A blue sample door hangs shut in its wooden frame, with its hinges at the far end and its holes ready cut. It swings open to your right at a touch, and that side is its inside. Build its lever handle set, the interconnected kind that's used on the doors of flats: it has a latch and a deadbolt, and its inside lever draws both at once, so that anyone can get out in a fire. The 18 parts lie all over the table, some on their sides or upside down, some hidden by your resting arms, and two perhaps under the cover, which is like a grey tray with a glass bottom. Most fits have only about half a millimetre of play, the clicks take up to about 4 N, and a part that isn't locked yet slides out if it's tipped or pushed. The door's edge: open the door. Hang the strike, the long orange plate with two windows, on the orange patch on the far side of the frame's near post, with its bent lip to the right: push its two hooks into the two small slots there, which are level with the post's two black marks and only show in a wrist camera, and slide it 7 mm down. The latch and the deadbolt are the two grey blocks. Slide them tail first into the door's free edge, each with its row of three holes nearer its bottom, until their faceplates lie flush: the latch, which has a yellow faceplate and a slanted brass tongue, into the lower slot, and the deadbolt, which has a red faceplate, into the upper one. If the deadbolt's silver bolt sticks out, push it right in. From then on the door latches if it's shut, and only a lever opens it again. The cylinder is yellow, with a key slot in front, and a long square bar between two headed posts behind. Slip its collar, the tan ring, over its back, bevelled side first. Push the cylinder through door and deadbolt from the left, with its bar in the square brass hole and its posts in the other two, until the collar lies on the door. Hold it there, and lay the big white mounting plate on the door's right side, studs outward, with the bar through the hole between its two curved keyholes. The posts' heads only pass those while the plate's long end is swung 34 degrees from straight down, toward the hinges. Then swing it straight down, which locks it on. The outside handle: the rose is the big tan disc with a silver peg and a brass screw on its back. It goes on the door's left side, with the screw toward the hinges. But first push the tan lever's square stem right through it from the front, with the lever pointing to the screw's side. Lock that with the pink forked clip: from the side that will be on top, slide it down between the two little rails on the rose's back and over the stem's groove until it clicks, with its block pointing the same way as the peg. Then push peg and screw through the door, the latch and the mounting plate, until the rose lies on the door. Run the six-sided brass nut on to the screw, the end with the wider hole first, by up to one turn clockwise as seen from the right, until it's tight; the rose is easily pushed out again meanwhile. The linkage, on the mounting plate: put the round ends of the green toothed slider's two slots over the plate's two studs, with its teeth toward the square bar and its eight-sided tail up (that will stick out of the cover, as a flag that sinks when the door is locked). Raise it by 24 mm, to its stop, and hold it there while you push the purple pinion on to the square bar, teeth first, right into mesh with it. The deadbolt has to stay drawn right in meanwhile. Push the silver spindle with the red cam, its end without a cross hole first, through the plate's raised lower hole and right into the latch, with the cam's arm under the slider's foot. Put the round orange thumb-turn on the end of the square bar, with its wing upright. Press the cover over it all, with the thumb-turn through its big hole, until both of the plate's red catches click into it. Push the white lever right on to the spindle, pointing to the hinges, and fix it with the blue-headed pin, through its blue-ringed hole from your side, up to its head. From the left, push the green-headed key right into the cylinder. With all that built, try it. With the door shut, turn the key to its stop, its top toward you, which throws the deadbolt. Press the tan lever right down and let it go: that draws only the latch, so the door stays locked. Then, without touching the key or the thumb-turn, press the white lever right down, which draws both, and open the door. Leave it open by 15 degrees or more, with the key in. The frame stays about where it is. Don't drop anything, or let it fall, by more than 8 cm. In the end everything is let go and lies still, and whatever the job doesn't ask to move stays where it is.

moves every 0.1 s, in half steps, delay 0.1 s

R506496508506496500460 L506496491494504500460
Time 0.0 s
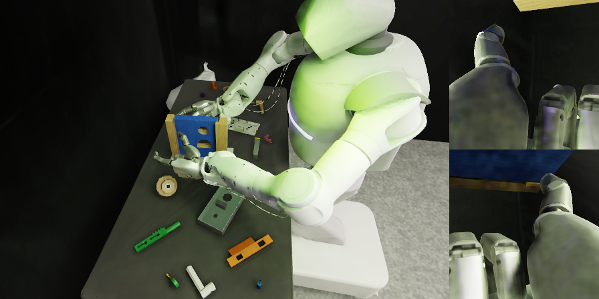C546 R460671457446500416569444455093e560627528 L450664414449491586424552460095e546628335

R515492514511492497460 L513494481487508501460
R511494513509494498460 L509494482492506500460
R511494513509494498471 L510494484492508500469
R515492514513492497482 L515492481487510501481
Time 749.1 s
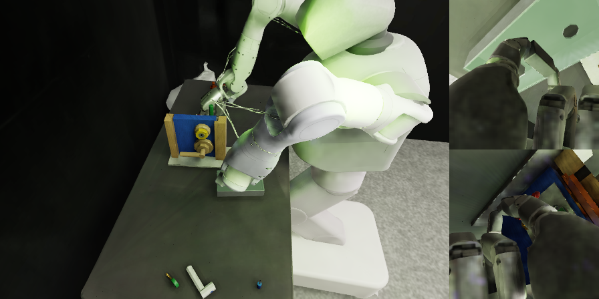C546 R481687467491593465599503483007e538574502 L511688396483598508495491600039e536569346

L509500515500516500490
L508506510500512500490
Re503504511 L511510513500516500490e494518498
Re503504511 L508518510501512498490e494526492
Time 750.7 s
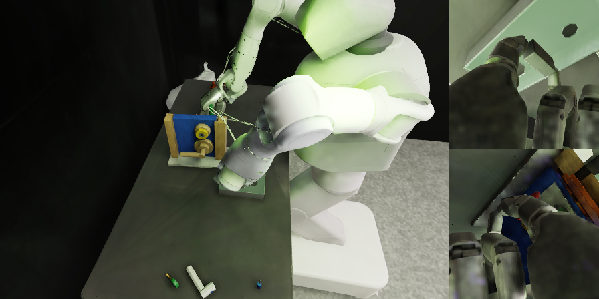C546 R481687467491593465599503483007e538574503 L514694399485598511512491599044e533576347

hold
L502494501500500500513
L502486499500500500513
L502484499500500500507e509492482
L502486499e509494482
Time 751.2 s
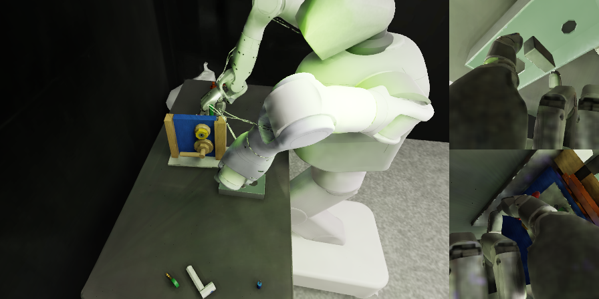C546 R481687467491593465599503483007e538574503 L514692399485598511512491599055e534575347

L502488499
L501490498
L501492498
L502492499
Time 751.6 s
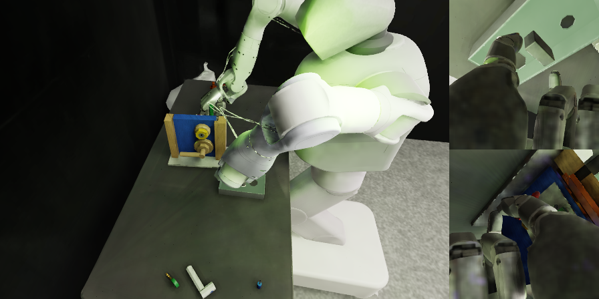C546 R481687467491593465599503483007e538574503 L514690399484598511512491599056e535574344

L502492499
L501494498
L501494498
L502494499
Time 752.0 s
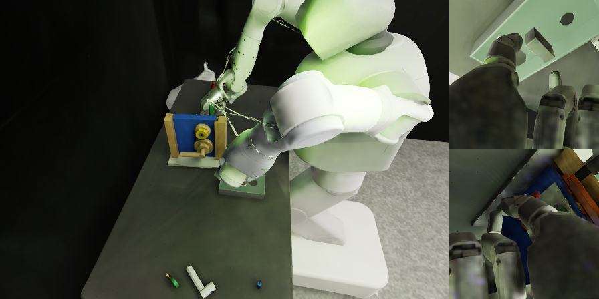C546 R481687467491593465599503483007e538574503 L515688399484598511512491599056e536573344

Re503504511 L502492501e506498487
Re503504511 L502492499e507500487
L501494498
L501494498
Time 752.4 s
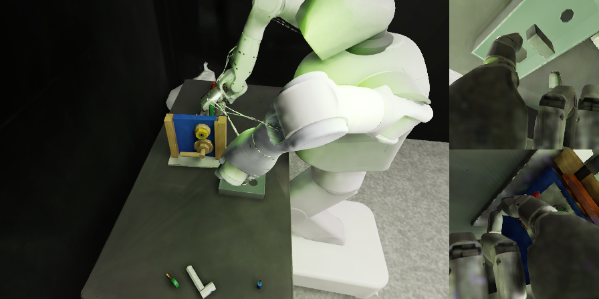C546 R481687467491593465599503483007e538575505 L515686399484598511512491599056e537572342

L502494501
L502494501
L502492499
L501494498
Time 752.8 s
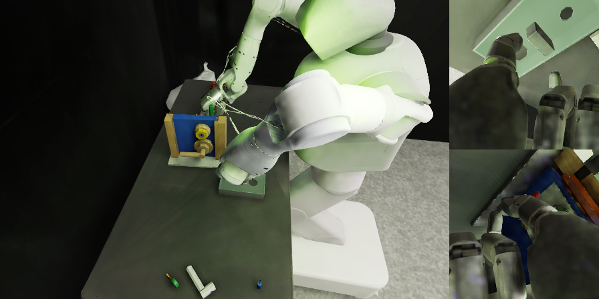C546 R481687467491593465599503483007e538575505 L515685399484598511512491599056e537571342

hold
hold
hold
hold
L500490500500498500463
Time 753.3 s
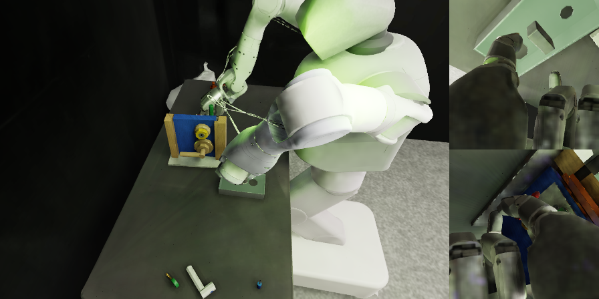C546 R481687467491593465599503483007e538575505 L515684399485598511512491599056e538570342

L501478502500498500463
L501472502501498498485
L500478500
L501486511504490491500
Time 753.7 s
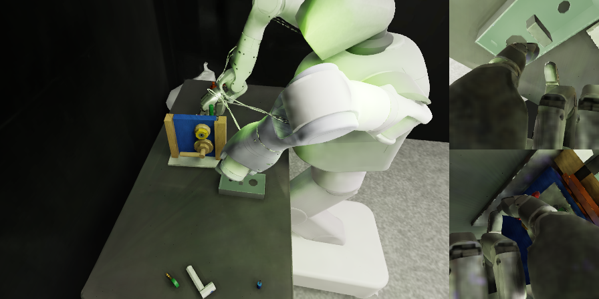C546 R481687467491593465599503483007e538575505 L515680399485598511510491599018e539568341

L505490520507482483500
L506492524508478479500
L505492526510476480500e499514487
L504494516506484487500e501512488
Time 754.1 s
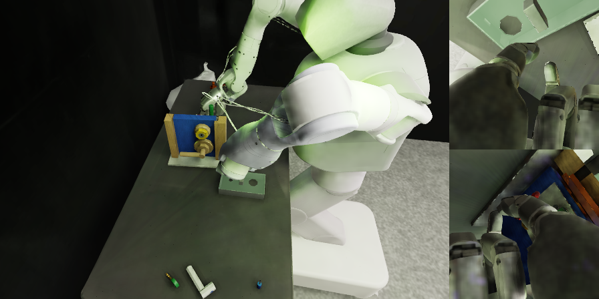C546 R481687467491593465599503483007e538575505 L516678403496599514495485599018e539568341

L504494516506484487500
L505492522507478481500
L504496516506486485500
L504496516506486487500
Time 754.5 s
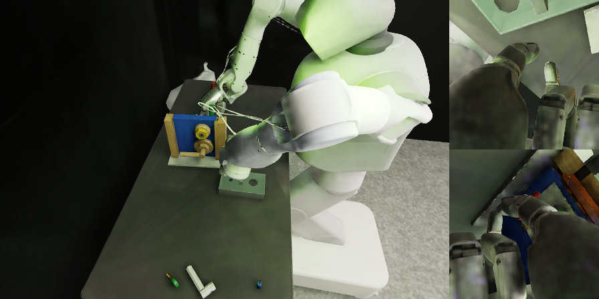C546 R481687467491593465599503483007e538575505 L517676407505598519480482596018e539570339

L506492522509478482500
L506494516506484487500
L504494516506484487500
L504492524508478479500
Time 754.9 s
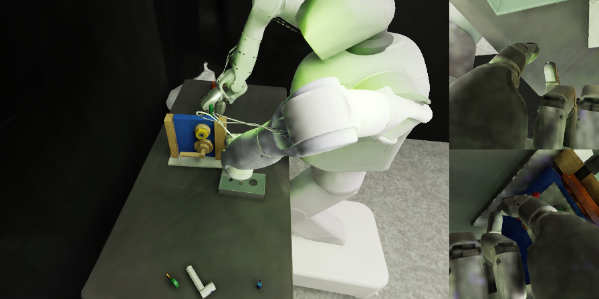C546 R481687467491593465599503483007e538575505 L518675411512596525466480592018e539572337

L504496516506486485500
L504494516506486487500
L505490522509478482500
L504494516506484487500
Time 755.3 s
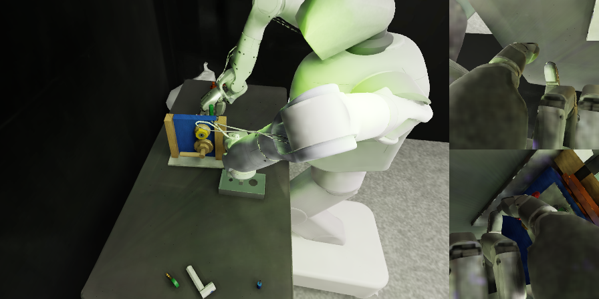C546 R481687467491593465599503483007e538575505 L518673415520593532452481585018e540574336

L504496516506484487500
L506492524507478481500
L504496516506484485500
L504494516506484485500
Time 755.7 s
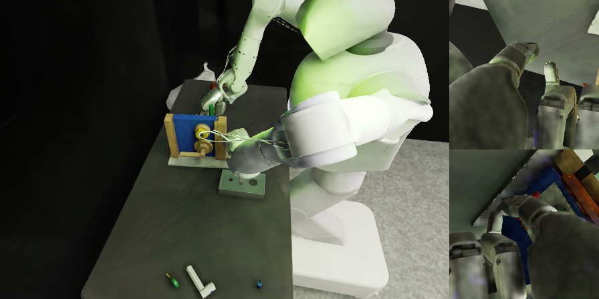C546 R481687467491593465599503483007e538575505 L519672419525588539439483577018e540576334

L506492522507478481500
L504496516506486487500
L504496516506484487500
L505492522507478481500
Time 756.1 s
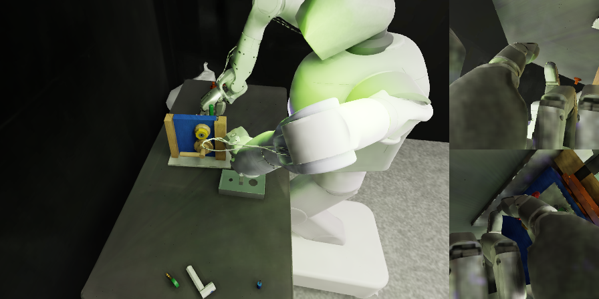C546 R481687467491593465599503483007e538575505 L520670422529583547428487568018e540579333

L504494516506484485500
L504494516506484485500
L504492524510478480500
L504496516506486487500
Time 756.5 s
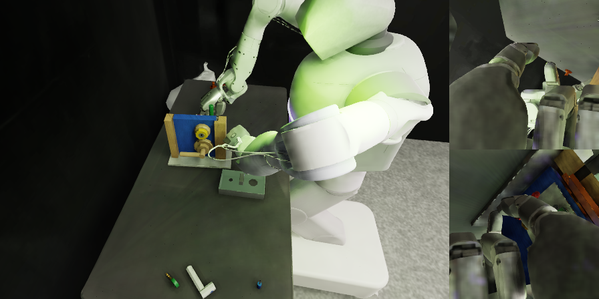C546 R481687467491593465599503483007e538575505 L520668427532577556418494556018e540581332

L504496516506484487500
L503494521508476479500
L504494524511474476500
L504494524511476476500
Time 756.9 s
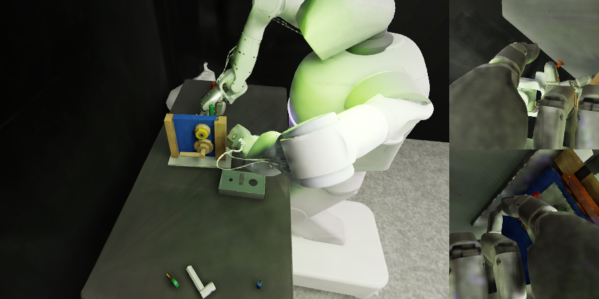C546 R481687467491593465599503483007e538575505 L521667431533569565410503543018e540584331

L502498515506486485500
L501498513506488487500
L502496517507482481500
L502498515506484485500
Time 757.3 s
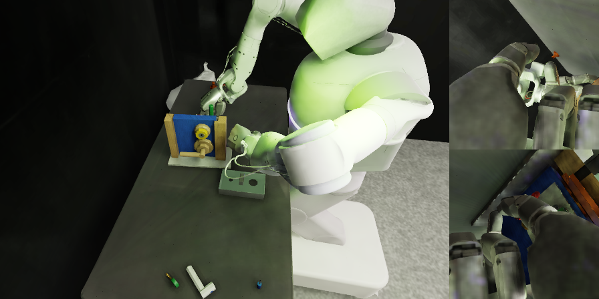C546 R481687467491593465599503483007e538575505 L521666434533561572406513532018e540588330

L501498513506486487500
L500498515507484483500
L500498515507484483500
L501500513506486485500
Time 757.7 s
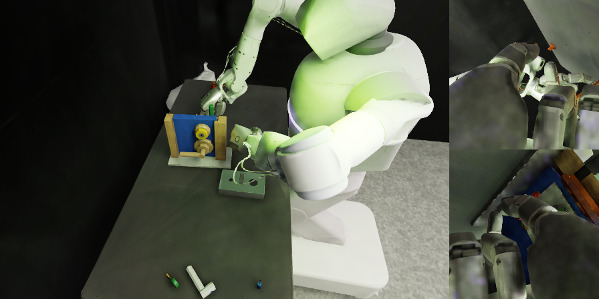C546 R481687467491593465599503483007e538575505 L521666437531554578405521523018e540591330

L501500511506488487500
L501500511506488487500
L499500510504490486500
L500500506502494492500
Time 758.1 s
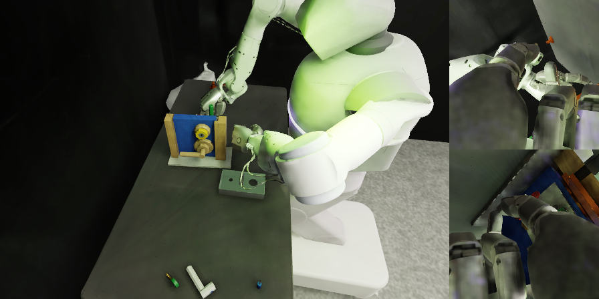C546 R481687467491593465599503483007e538575505 L521665440528547584406531514018e540594330

L501500504502494494500
L500500506504492493500
L500500508504492491500
L500500508503492490500
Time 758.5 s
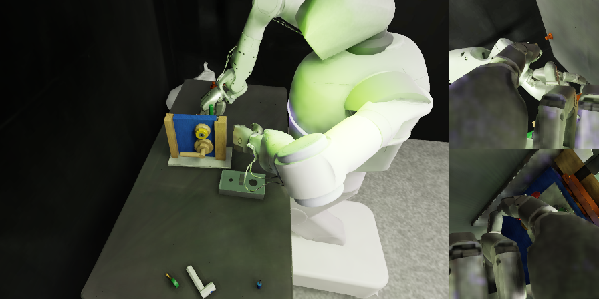C546 R481687467491593465599503483007e538575505 L521665441526544586407536510018e540596330

L500502506503492490500
L500502506504494493500
L500500506504494493500
L500500506504492491500
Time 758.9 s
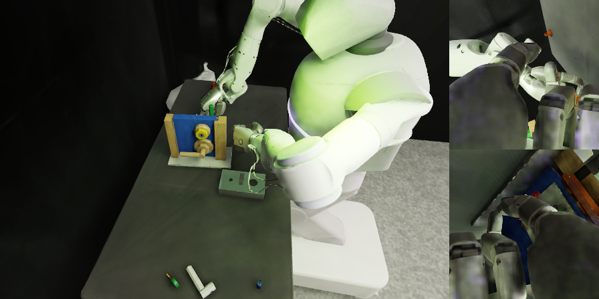C546 R481687467491593465599503483007e538575505 L521665442524541588409541506018e539598330

L500502508503492488500
L500502508503492490500
L500500506504492491500
L500500506504492491500
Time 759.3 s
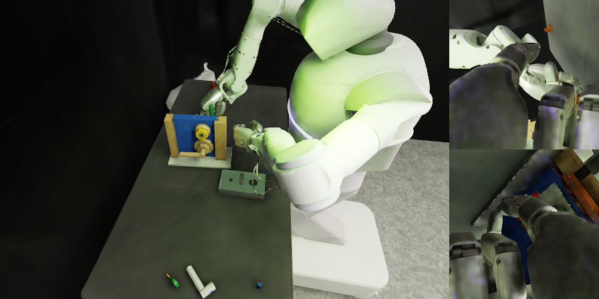C546 R481687467491593465599503483007e538575505 L520666444521536591412548502018e539601330

hold
hold
hold
hold
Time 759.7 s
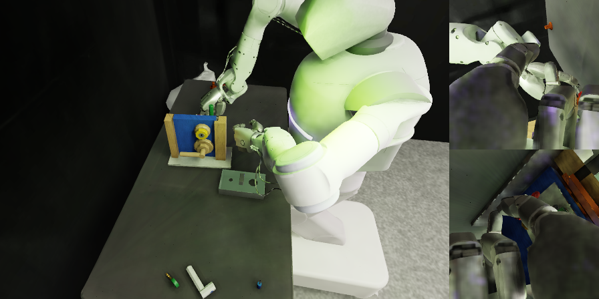C546 R481687467491593465599503483007e538575505 L520665444520534592414550500018e540602330

L498502508505492489500
L496502515510482478500
L495504517511478474500
L495504517511478474500
L494506515511480474500
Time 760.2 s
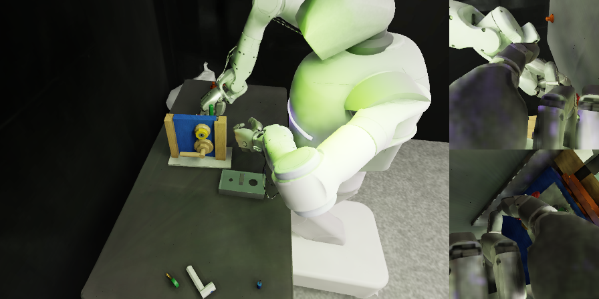C546 R481687467491593465599503483007e538575505 L519666447512525596423564493018e540608331

L494506515513480473500
L492506516513480473500
L492508514512480472500
L490508514513480473500
